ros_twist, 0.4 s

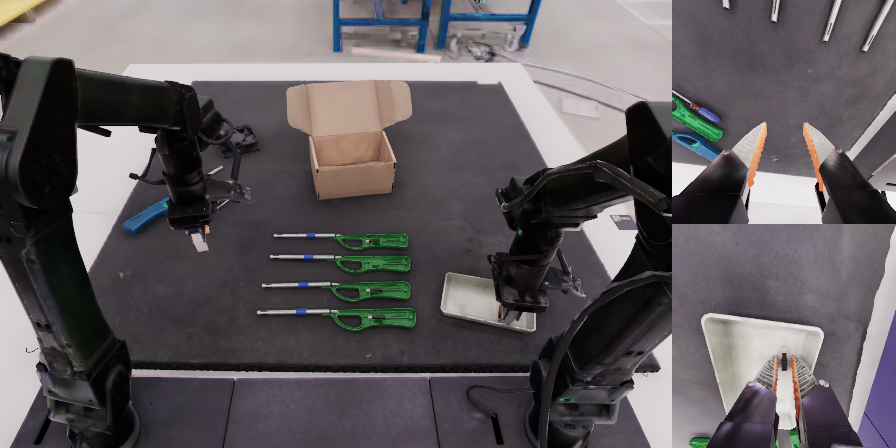R 201 -288 20, -2 0 -100, -99 15 2, 16. L 311 223 98, -1 0 -100, -98 -17 1, 40. Camera -220 -7 623, 73 0 -69, 0 -100 -1

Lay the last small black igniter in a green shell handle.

right_twist: {linear: {x: -0.001, y: 0.001, z: -0.001}, angular: {x: 0.00, y: 0.00, z: 0.00}}
right_gripper: {position: 0.017}
left_twist: {linear: {x: 0.000, y: 0.000, z: 0.000}, angular: {x: 0.00, y: 0.00, z: 0.00}}
left_gripper: {position: 0.040}
